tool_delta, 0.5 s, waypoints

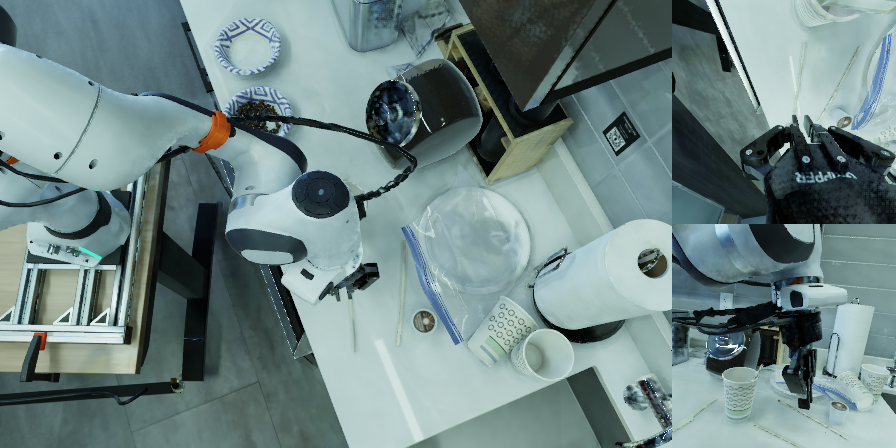R 9 947 167, 9 98 -18, 99 -6 14, 17. Camera 1071, 0 95 30, 100 0 0

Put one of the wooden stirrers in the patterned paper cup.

R483511572508522505501
